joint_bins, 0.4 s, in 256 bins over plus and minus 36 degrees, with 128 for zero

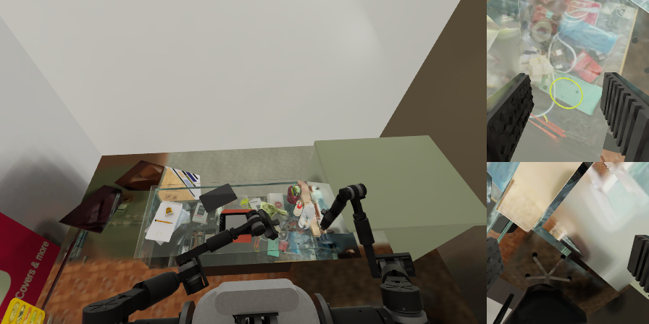R joints -65 61 85 -104 35 124 -28, 483 -430 96, 0 0 -100, 67 -75 0, 80. L joints -119 -113 156 -69 -20 72 3, 485 -151 48, 13 -45 -88, -96 -29 1, 43. Camera -43 21 1268, 64 -2 -77, -5 -100 -2

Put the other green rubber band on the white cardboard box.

128 128 128 128 128 128 128 255 129 127 129 132 128 124 128 140
